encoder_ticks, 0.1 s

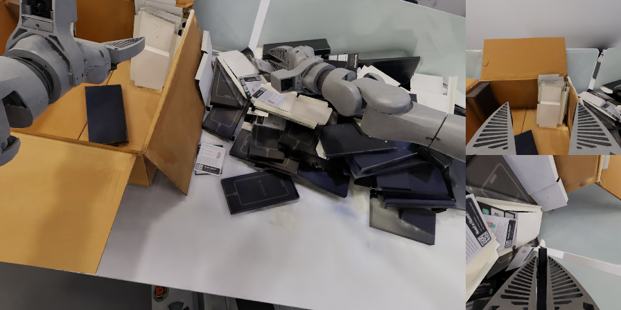R joints -1 -34 -95 -72 -9 -26 9, 840 -132 147, 85 17 -50, 45 23 86, 15. L joints 50 34 -4 -112 -35 66 -10, 724 282 300, 86 -24 -44, -28 -96 -2, 119. Camera 256 188 686, 43 -24 -87, -17 -97 18
2036,1656,968,1234,1946,1758,2155,15,2617,2441,2003,772,1655,2795,1937,119

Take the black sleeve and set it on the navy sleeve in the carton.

2070,1554,943,1056,1893,1751,2148,0,2590,2508,2056,780,1619,2769,1870,120
